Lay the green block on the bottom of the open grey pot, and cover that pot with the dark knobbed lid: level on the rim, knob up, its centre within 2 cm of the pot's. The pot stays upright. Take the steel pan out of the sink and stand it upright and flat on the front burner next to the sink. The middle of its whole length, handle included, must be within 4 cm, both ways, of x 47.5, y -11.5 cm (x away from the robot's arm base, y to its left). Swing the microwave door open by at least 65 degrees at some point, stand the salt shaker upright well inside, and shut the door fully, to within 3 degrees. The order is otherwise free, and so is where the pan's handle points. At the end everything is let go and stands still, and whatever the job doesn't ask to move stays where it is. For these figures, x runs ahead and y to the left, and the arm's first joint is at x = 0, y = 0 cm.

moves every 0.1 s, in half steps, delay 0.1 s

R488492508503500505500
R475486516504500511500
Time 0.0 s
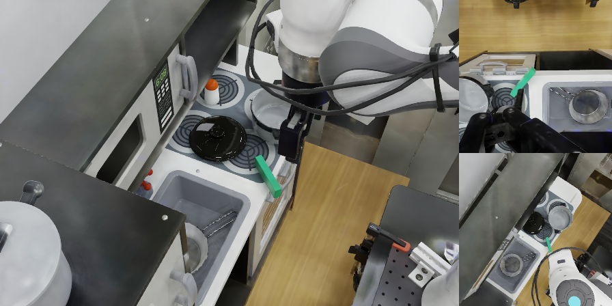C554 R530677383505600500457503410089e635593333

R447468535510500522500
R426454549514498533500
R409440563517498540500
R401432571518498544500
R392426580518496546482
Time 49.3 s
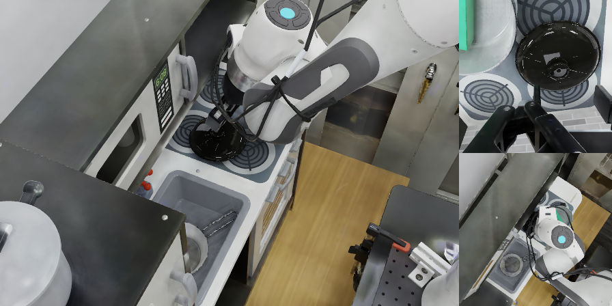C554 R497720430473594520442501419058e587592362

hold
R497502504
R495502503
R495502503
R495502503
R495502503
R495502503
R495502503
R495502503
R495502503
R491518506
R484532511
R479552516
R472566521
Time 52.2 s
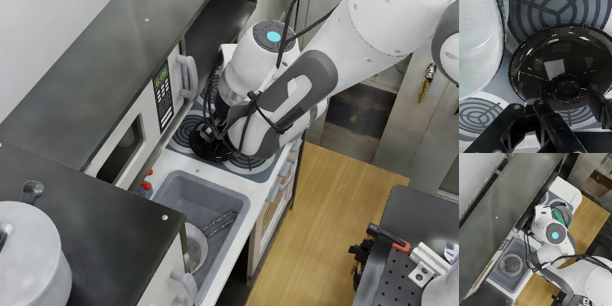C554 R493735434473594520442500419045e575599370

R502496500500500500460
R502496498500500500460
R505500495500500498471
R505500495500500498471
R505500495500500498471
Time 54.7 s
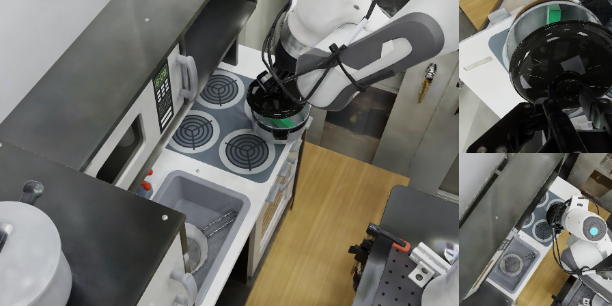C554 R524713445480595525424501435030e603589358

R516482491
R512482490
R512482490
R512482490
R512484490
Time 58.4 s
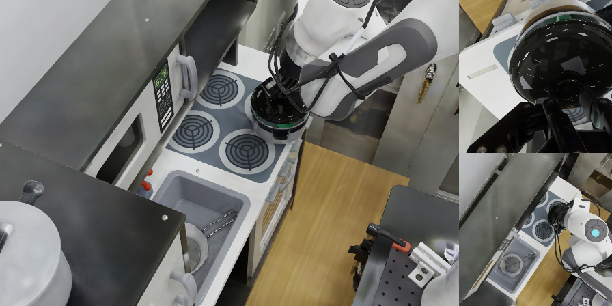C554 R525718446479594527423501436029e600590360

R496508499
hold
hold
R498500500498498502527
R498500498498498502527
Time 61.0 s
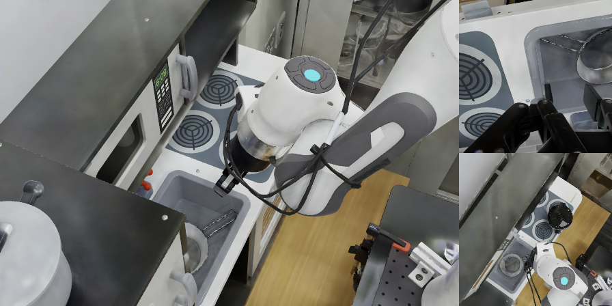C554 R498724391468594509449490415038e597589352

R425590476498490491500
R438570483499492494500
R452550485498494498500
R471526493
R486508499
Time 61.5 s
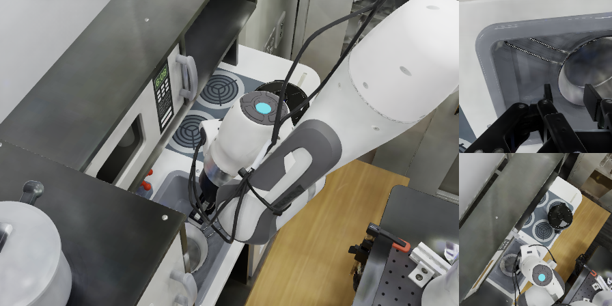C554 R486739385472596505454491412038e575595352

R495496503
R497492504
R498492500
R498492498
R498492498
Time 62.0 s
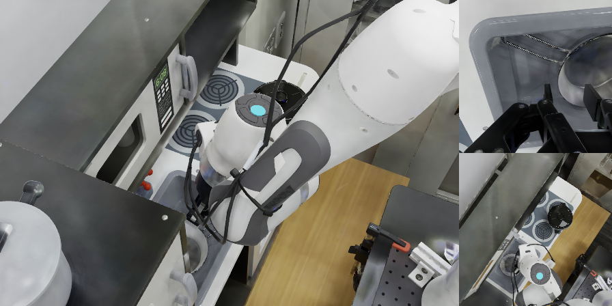C554 R486740385472596505454491412038e573596352

R500492500
R502492500
R502494498
R502494498
R503494496
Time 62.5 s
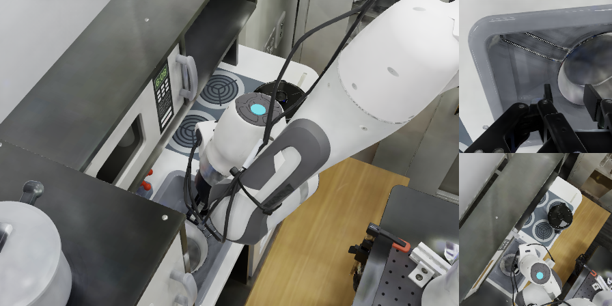C554 R485740386472596504454490412038e573596353

R503494496
R502494498
R505496497
R505498497
R507500497
R507502497
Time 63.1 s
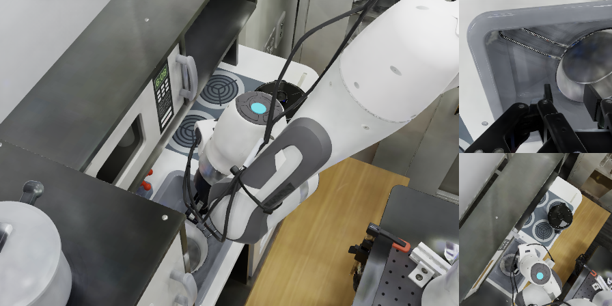C554 R485739386471596505454490412038e574596353

R507502497
R507502497
R505500497
R504500499
hold
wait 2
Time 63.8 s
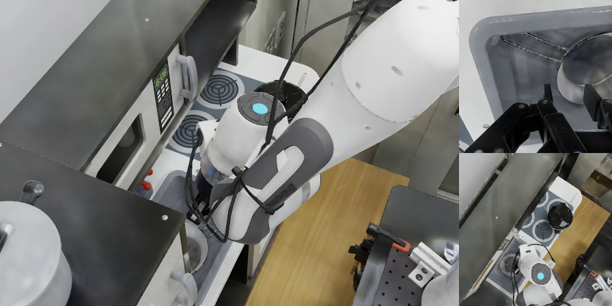C554 R486739385471596504454490412038e574596353

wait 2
R496512499
R490522500
R484538501
R479556506
R474566511
R468570517
R464568518
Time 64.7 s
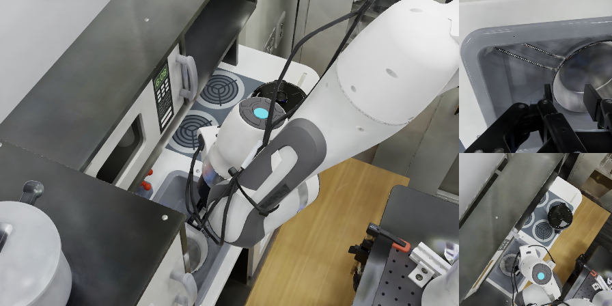C554 R486743384472596503455489412038e572597354

R462564517
R465558516
R465554516
R469552515502502500494
R471550513502502500494
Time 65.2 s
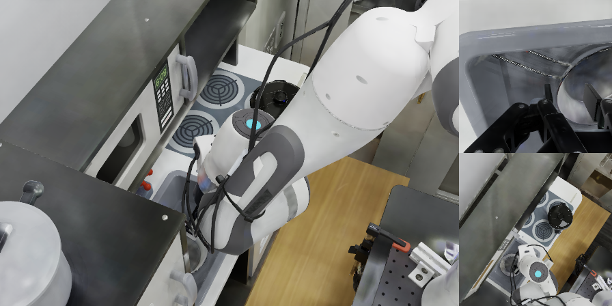C554 R484749384472596503455489411038e566601357

R473542513502502500483
R473536513504502503489
R475530512504502503490
R475528512
R477526512
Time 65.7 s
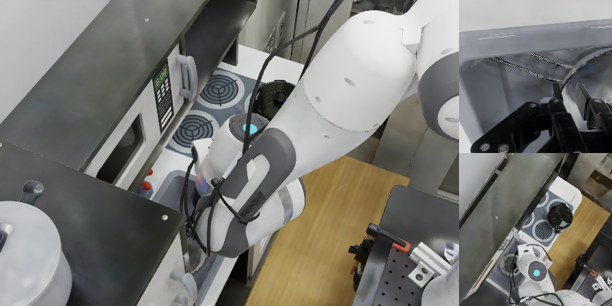C554 R484751384472596503455490411021e563603358

R477526512
R482528509502502500479
R489526506500502500479
R495520503500500498480
R502514498498500498491
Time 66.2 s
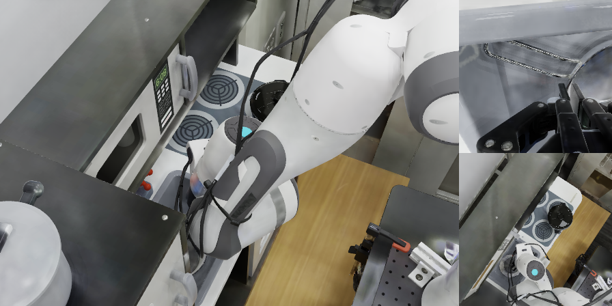C554 R480753386471596505454490412009e561605359

R506514499498500498491
R506514499498500498491
R505510497
R505508495496500499491
R503502492492500501491
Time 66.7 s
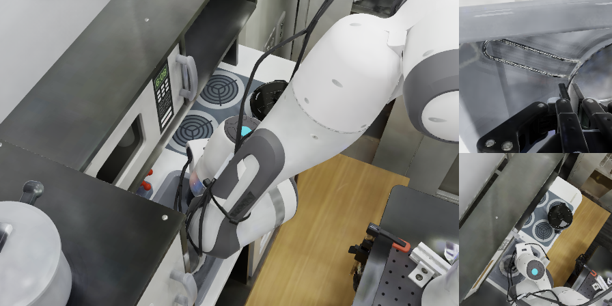C554 R480753386470595504454490412009e561605360

R504498491489500502491
R504492489487500504492
R503488486487500504492
R503484486487498504492
R503482486487498504493
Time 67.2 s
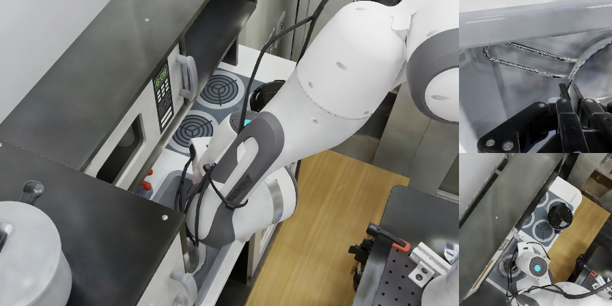C554 R480752385468595499454483413008e563605365

R503478486487498504493
R503474486487498504493
R504470487487498506493
R505464485487498506494
R511450486487498506494
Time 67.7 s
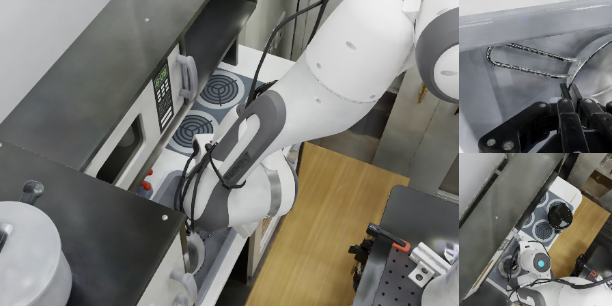C554 R480750383464593492454475415006e567604370

R519436487487498504495
R533410488487498506495
R547384488484496507495
R564378494486504508495
R583384501491512506495
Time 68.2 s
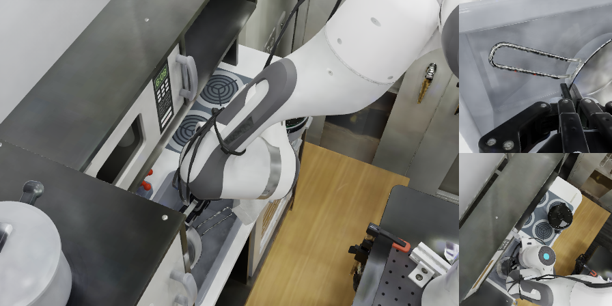C554 R479739383459589482455462419005e575599369

R591410504496528501495
R589434502500538498495
R585452501501546496495
R580460505501552496495
R577464514503556496495
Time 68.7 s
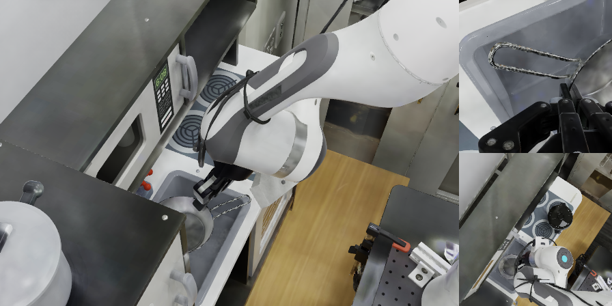C554 R488729386453587489439458433005e586592358

R574462518502556498495
R572462519502558498495
R569460521502558500495
R567460522502558500495
R563462524502556500495
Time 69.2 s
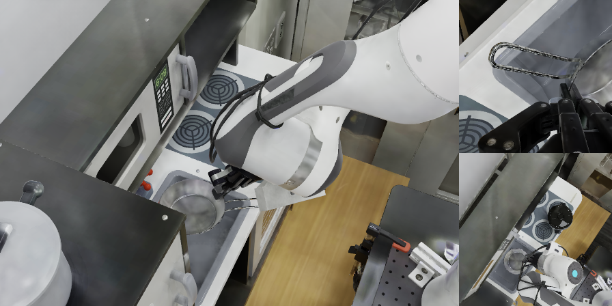C554 R496727391452588504420459456005e589590351

R558464527502554502495
R554468526504552503495
R550470527504548503495
R544474528504544503495
R538478525503540505495
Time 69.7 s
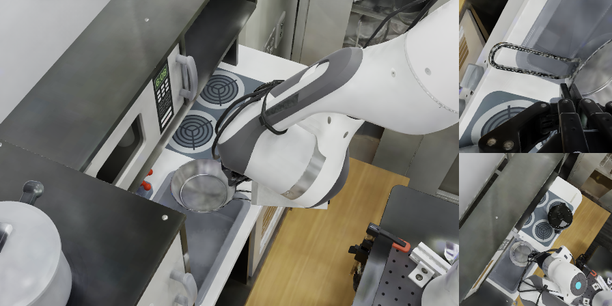C554 R502724396456588519410459484005e590590349

R534482523501538504495
R534488535501536504495
R532494549501536504495
R530504569502538502495
R528514589502538502495
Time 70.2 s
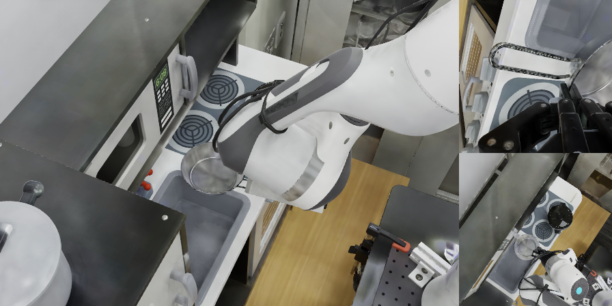C554 R507723402461588528409458505005e589590350

R525526596502536502495
R525534594502534500495
R525534574500528500495
R516526558502522500495
R501508539502512502495
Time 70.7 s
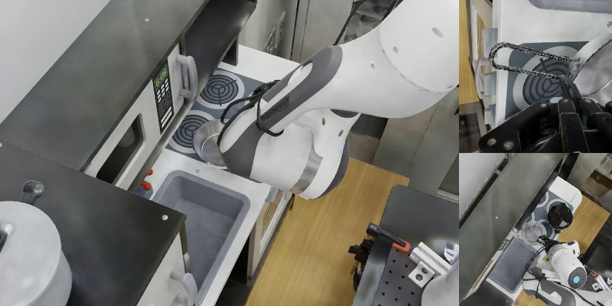C554 R512728417468588536412458524005e585593360

R494496523503506505495
R493490515
R498486510
R503488507
R505488505
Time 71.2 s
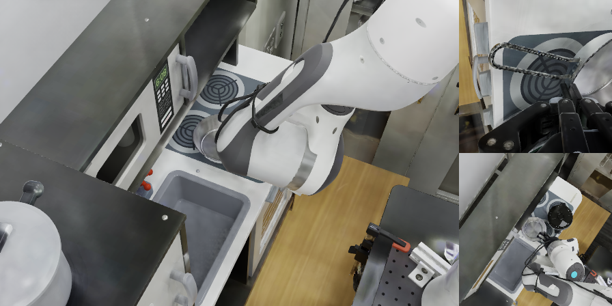C554 R510729421468587537414457527005e582595365

R510490502
R512494500
R511494498
R507492497
R502488498
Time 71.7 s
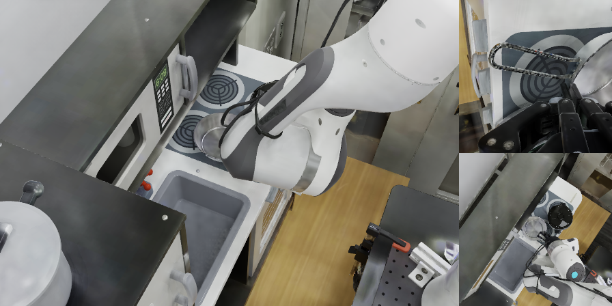C554 R511730422468587538414457527005e583595365

R500488498
R498488498
R499494496
R499498496
R499502496
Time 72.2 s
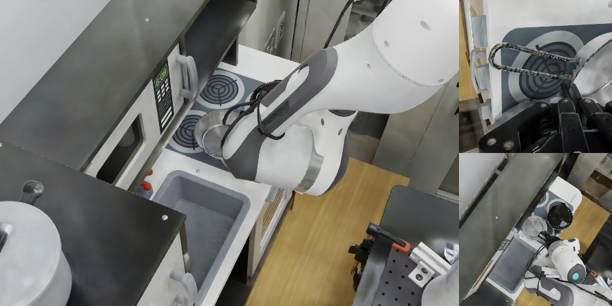C554 R511728422468586539414456526005e583594363

R501504496
R500504498
hold
hold
hold
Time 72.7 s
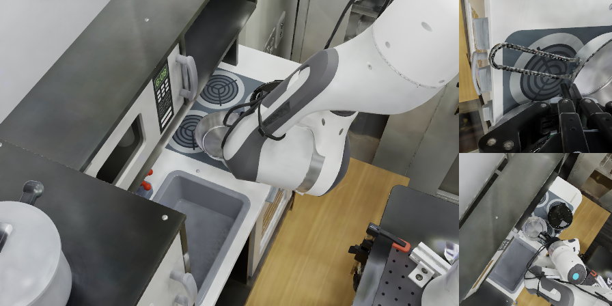C554 R511728421468587538414456527005e583594363

hold
R498504502500502498495
R497508504
R495514507501500496495
R490520510
R490524512501500494495
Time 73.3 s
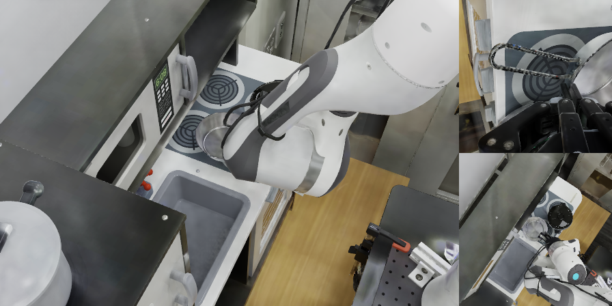C554 R512728421468587538414457528005e583594363

R490528512501500494495
R488532512501498494495
R485534514501500494495
R485536514
R485536516e463524536
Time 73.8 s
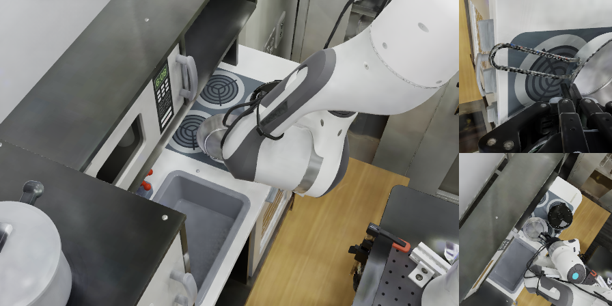C554 R512730421469587538414457528005e583594363

R485536516e463524536
R485536516
R484536511
R486534512
R490532512
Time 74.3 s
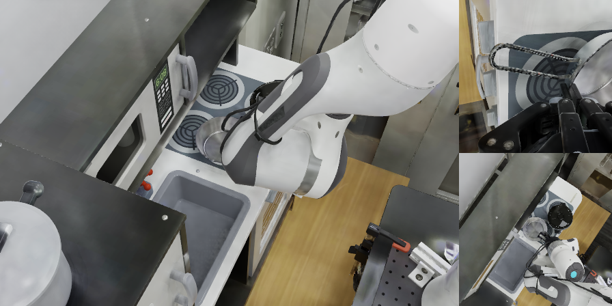C554 R512732421470588537413458528005e581595364

R492528513
R492524513503500496521
R492522513503500496521
R491522515503500496521
R492522511502500498509
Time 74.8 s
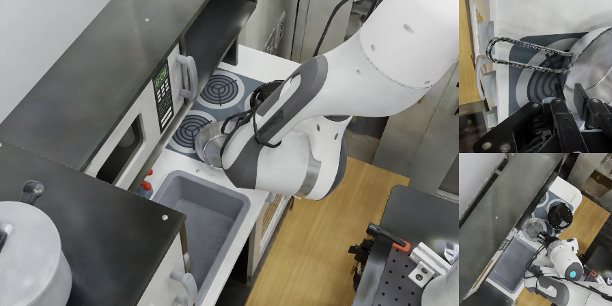C554 R511733422470587538413458528022e580596366

R493524507e477514516
R498524502e482510511
R503510496498500498506
R504492489498500500506
R505472485500500500514
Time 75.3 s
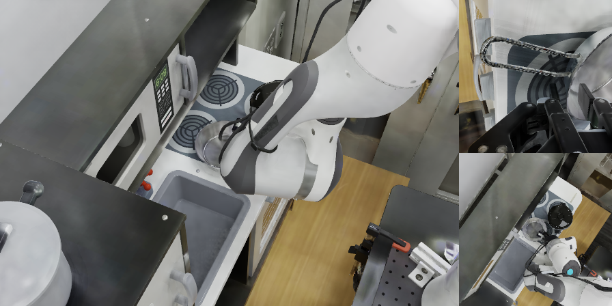C554 R511736423471588539413459527029e577598368

R510460479500500502508
R514446478500500502517
R517436477500498502510
R521426473499498504524
R518420471497496506515
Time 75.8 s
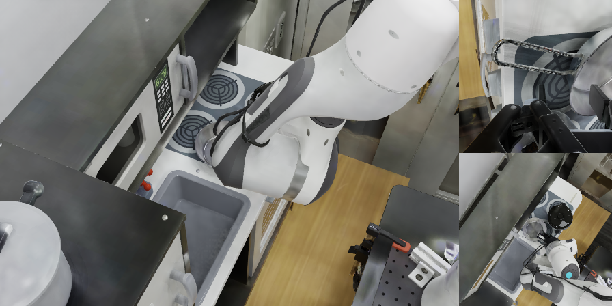C554 R513734422474588540412462528050e577597365

R520420471497496508529
R519420475496494509517
R512428480498494512523
R509436483498494512511
R504450487500496512508
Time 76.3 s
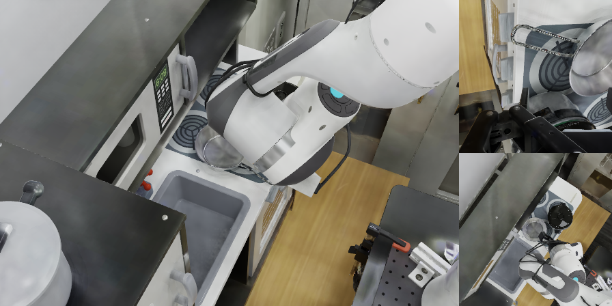C554 R518725418476589539412463529085e583593358

R498462487500496510500
R496472487500496510500
R497476485498496510500
R497476485498496510500
R497476485498496510500
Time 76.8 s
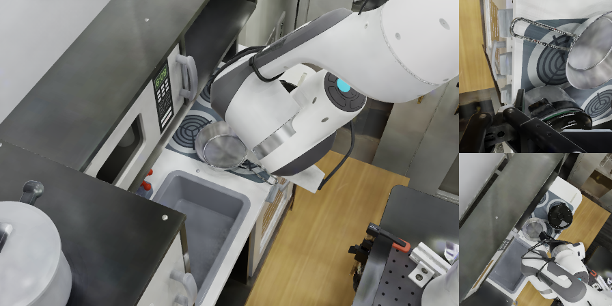C554 R518723418475588539412462529089e586592356

R500474490501496508500
R503474494501496506500
R505480495
R504486499
R504494501
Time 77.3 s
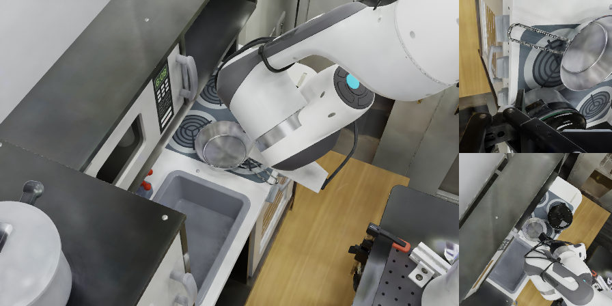C554 R518719417470587538413459527089e588591354

R502504498
R500508498
R498508500
R498506502
R498506502
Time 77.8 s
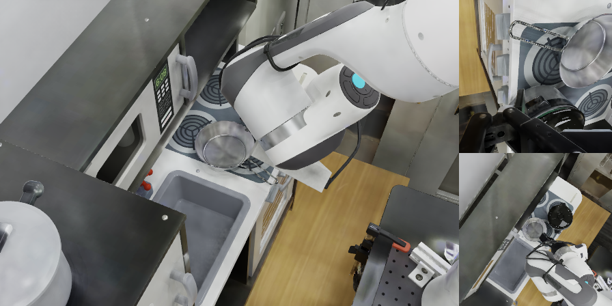C554 R518719417470587538413459527089e590590353

R498506502
R498506502
R498506502
R498506502
R498506502
R498506502
R498504502
R496504501
R495500503
R495498503
R495498503
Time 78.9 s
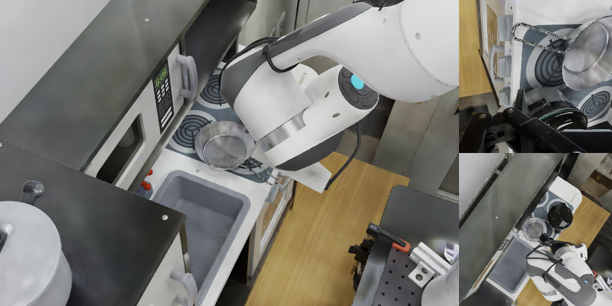C554 R518720416471588538413459527089e589591353

R497498504
hold
hold
hold
hold
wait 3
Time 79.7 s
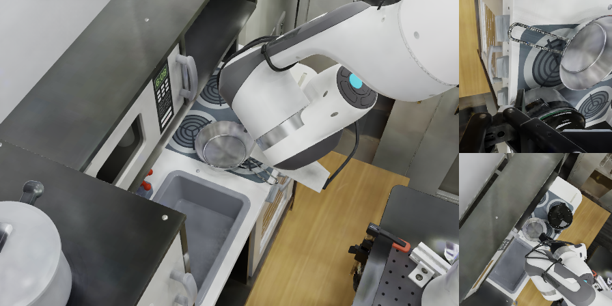C554 R518720417471588538413459527089e589591353

hold
hold
hold
hold
hold
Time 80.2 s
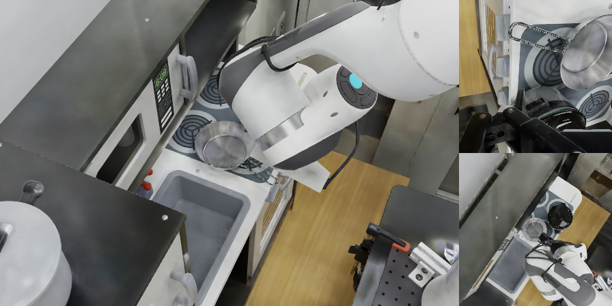C554 R518720417471588538413459527089e589591353

hold
hold
hold
hold
hold
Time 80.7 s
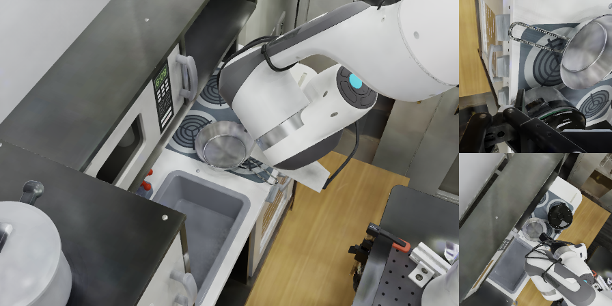C554 R518720417471588538413459527089e589591353

done
